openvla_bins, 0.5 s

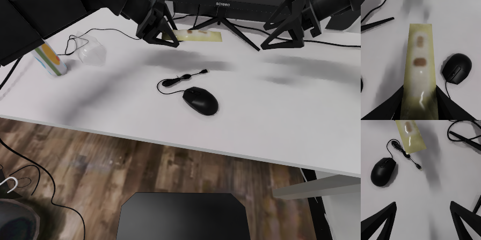R 212 -207 388, -62 19 76, 32 -82 47, 79. L -15 -217 423, 74 33 58, 0 87 -50, 40. Base. Camera 388, 1 -50 -87

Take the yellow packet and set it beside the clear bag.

113 142 128 130 134 139 203 87 146 120 128 115 109 74 128 128 128
